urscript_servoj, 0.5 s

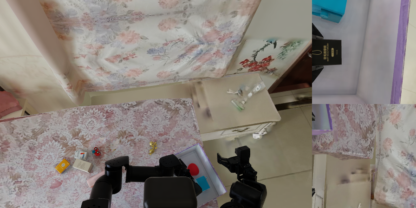R joints 23 -8 -25 -151 13 72 51, 348 -334 235, 77 22 -60, 25 -97 -4, 94. L joints -42 7 -93 -89 -15 22 -68, 188 -153 37, -40 -26 -88, -54 84 0, 38. Camera 24 41 1359, 47 -1 -88, 0 -100 1
servoj([0.3990, -0.1467, -0.4359, -2.6379, 0.2245, 1.2641, 0.8941]) # right
rq_move(30) # right
servoj([-0.7416, 0.1174, -1.6219, -1.5451, -0.2531, 0.3787, -1.1904]) # left
rq_move(164) # left

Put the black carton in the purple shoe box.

servoj([-0.7329, 0.1082, -1.6271, -1.5219, -0.2552, 0.3794, -1.1824]) # left
rq_move(191) # left
